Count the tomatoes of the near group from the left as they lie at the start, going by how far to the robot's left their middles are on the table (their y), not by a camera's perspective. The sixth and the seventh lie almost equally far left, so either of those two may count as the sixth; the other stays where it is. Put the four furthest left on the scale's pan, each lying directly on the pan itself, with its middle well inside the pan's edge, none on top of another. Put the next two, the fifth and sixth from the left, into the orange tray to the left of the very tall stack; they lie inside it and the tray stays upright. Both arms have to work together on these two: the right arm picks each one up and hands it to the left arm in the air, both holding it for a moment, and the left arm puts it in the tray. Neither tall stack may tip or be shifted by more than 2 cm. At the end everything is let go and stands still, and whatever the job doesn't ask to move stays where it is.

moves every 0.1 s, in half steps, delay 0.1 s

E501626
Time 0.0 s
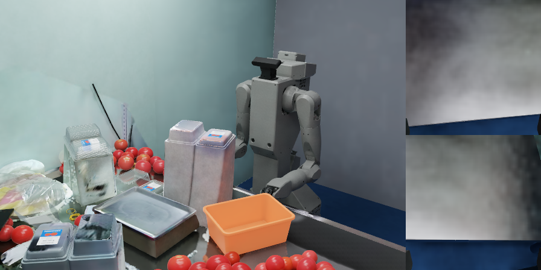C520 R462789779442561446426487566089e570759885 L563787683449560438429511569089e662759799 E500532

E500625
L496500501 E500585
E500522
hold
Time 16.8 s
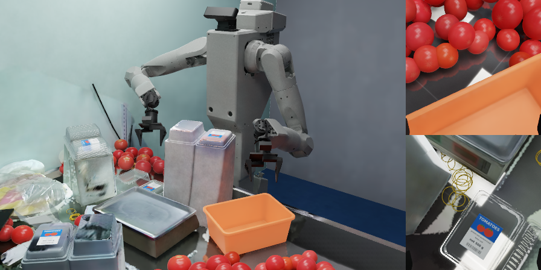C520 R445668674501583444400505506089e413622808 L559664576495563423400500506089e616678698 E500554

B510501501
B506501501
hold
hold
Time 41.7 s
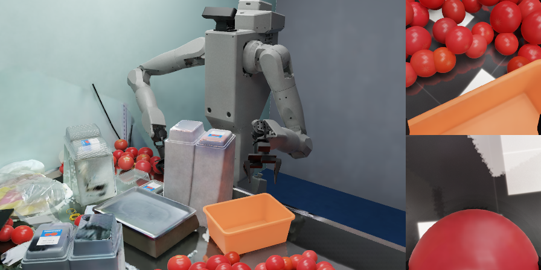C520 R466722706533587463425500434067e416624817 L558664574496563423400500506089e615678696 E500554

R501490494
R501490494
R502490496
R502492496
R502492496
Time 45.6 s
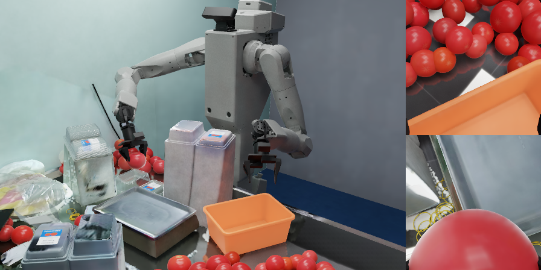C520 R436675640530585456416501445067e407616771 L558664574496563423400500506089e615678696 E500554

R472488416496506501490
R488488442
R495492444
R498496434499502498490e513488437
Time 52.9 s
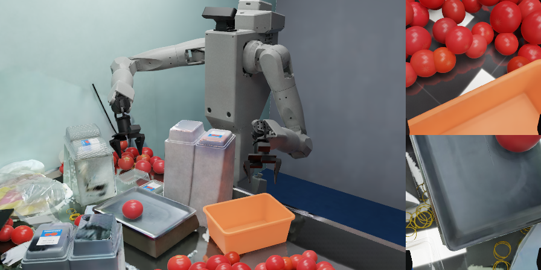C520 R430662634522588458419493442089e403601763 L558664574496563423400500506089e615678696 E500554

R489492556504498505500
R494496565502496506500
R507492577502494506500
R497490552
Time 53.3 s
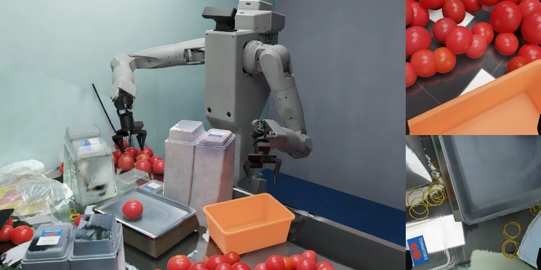C520 R431663646521589460421491440089e401599773 L558664574496563423400500506089e615678696 E500554

R492492553501498504500
R497496562502496506500
R510498578502492506500
R499498552
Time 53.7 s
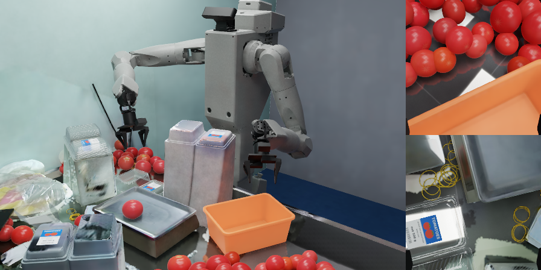C520 R431663657519591462423490437089e400597783 L558664574496563423400500506089e615678696 E500554

R498498551501498504500e502504550
R504502561502496506500e505506556
R517508577504494505500
R507516562504498502500
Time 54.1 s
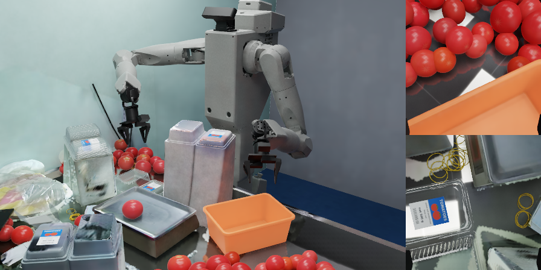C520 R432662667516591463426486435089e401597792 L558664574496563423400500505089e615678696 E500554

R502510556503498503500
R507506562502496506500
R514508574502494506500
R505506553e511504551
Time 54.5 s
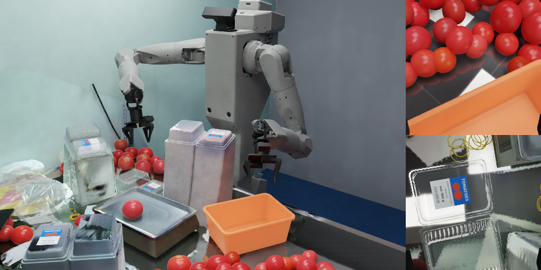C520 R434667680515593466427487432089e402597802 L558664574496563423400500505089e615678696 E500554

R502506550501498504500e512506549
R510516562502496506500
R524524582505492503500
R510514556
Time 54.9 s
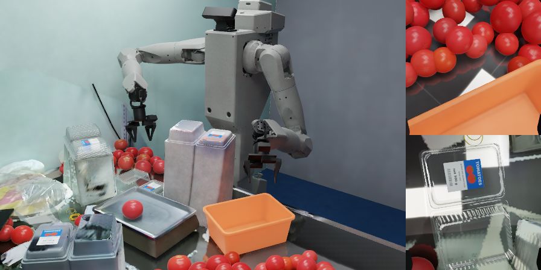C520 R435669690512594467430485430089e404597811 L558664574496563423400500505089e615678696 E500554

R504508549501498504500
R512512555501496504500
R520518571501494504500e524500563
R509516555e521504547
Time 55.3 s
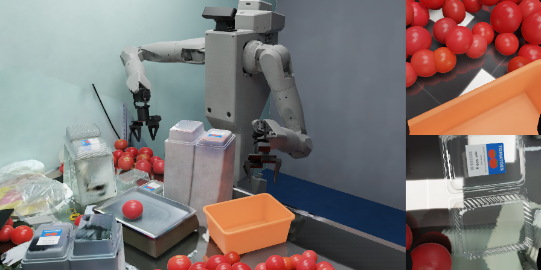C520 R437672701511594469433484428089e407595820 L558664574496563423400500505089e615678696 E500554

R512522558503498503500e521502547
R521530569505496503500
R525532578505496503500
R512516549
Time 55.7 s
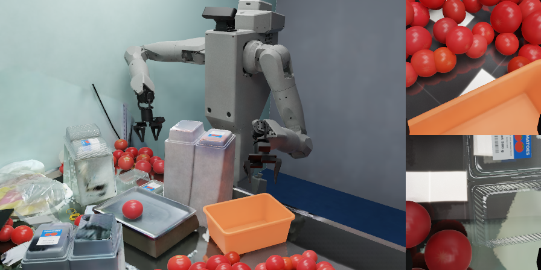C520 R440677712509595471435484426089e410596829 L558664574496563423400500505089e615678696 E500554

R511516545503498503500
R513522554501496504500
R521528566501494504500
R516520554
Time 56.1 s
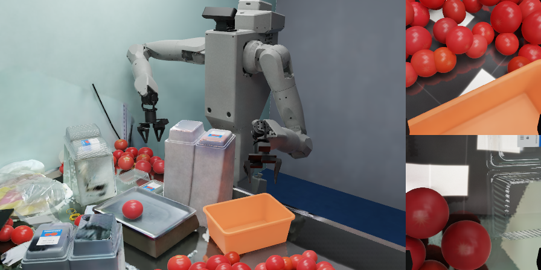C520 R442682721507596472438482424089e414594835 L558664574496563423400500505089e615678696 E500554

R511522545503498503500
R514526545501496504500
R521530553501496504500
R518526550
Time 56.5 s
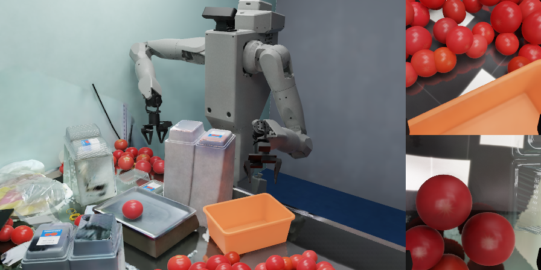C520 R444686729505596472440481423089e416592841 L558664574496563423400500505089e615678696 E500554

R508524522
R503526503500498503500
R505528496
R505524496
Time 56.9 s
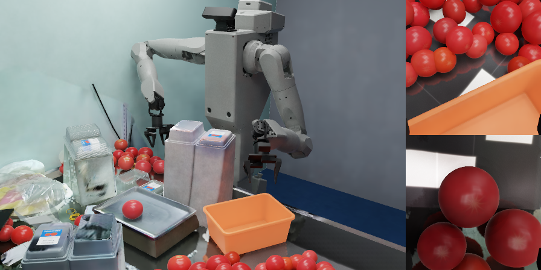C520 R447694736504597474440482422089e418592843 L558664574496563423400500505089e615678696 E500554

R506520501e503518497
R503514500e503516500
R504518505e504516502
R509526511
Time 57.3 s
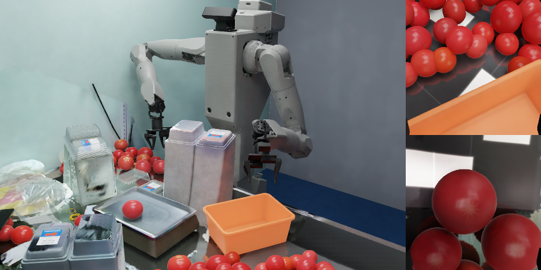C520 R447696734503596473441480422089e417594841 L558664574496563423400500505089e615678696 E500554

R510530512
R507518505
R500504497
R499496496
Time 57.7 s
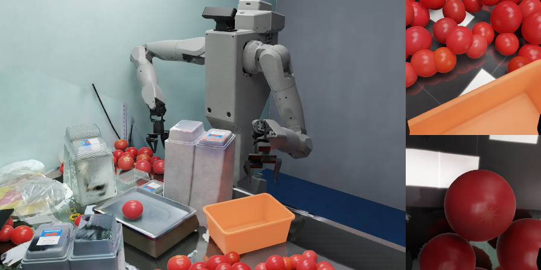C520 R449701737505597476441483421089e417596841 L558664574496563423400500505089e615678696 E500554

R497496497
R497496497
R497496497
R497496497
R497494497
R499496498
R499496498
R499496498
R499496498
R499496498
R499496498
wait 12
R501524489
R502552477
R504556473
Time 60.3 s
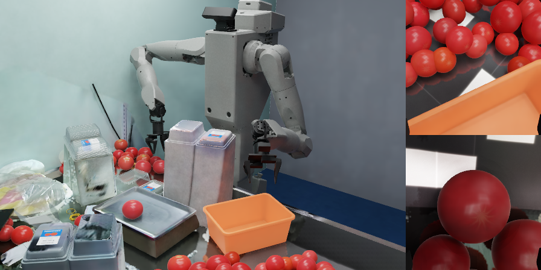C520 R447703734504597474441481422089e417598839 L558664574496563423400500505089e615678696 E500554

R513554484
R511544488
R506540492
R506534495e506530492
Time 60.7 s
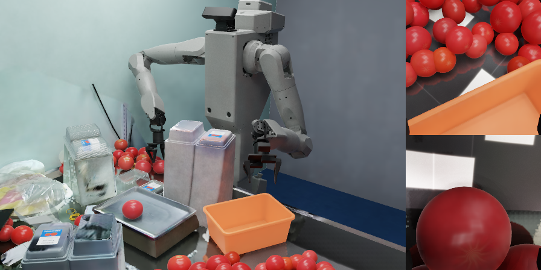C520 R448713731504597474441481422089e416606834 L558664574496563423400500506089e615678696 E500554

R506526495e508528494
R508524501
R508524504
R504518499
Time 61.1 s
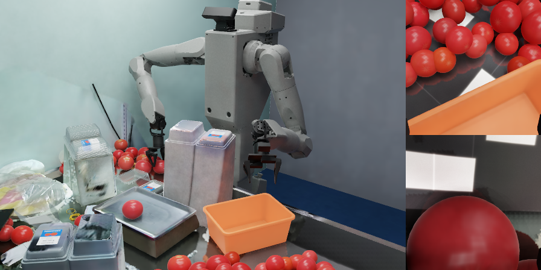C520 R448718730504597475441482422089e416610832 L558664574496563423400500506089e615678696 E500554

R503514497
R502512496
R503512497
R504506499500498500490
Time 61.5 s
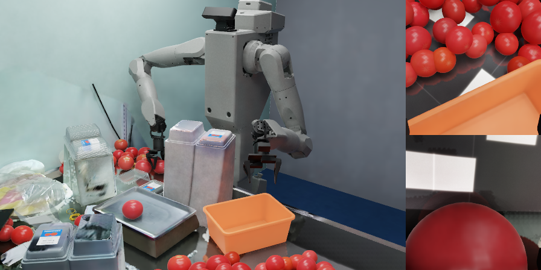C520 R448721729504597475441482422089e416612831 L558664574496563423400500506089e615678696 E500554

R503502500500498500490
R501498502500500500481
R500498500500500500481
R500498500500500500481
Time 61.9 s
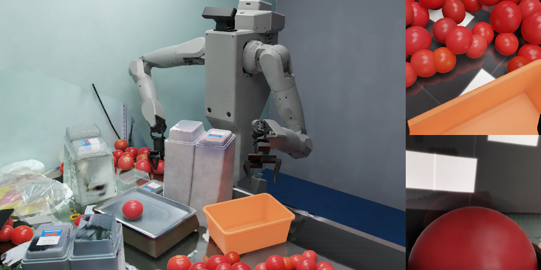C520 R449722729504597475441482421070e416613830 L558664574496563423400500506089e615678696 E500554

R500498500500500500481
R500498500500500500490
R500498500500500500490
R500498500500500500490
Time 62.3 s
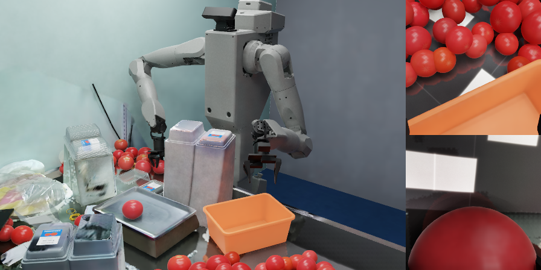C520 R449722729504597475441482421066e416613830 L558664574496563423400500506089e615678696 E500554

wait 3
R500482500
R500466500
R500444500
R497424497
R495404491
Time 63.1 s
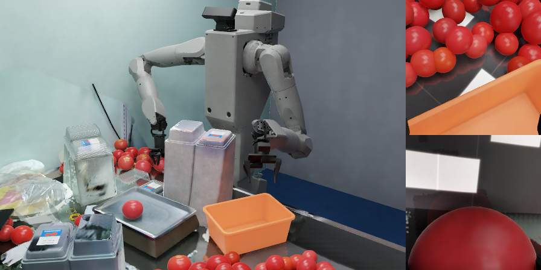C520 R450717730505597476442484420066e416610832 L558664574496563423400500506089e615678696 E500554

R496392493497498500490
R512394464499492498490
R521404438497490500490
R532430416493490498490
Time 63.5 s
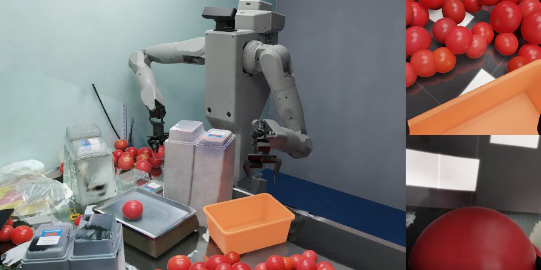C520 R450700728506597478443485419066e415604834 L558664574496563423400500506089e615678696 E500554

R541448414492490496490
R538464427497492497490
R523476452499494498490
R512476443494494499490e495530460
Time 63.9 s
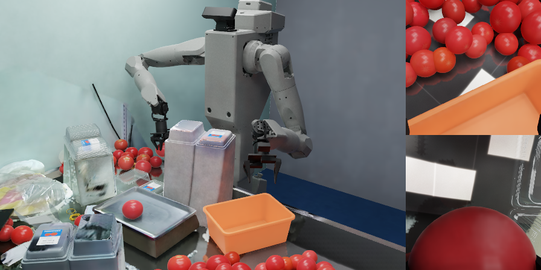C520 R457691714510597476447484416066e412610823 L558664574496563423400500506089e615678696 E500554

R510478437497494500490e495532450
R516480425496492498490
R524486451499492496490
R504480445497494497490
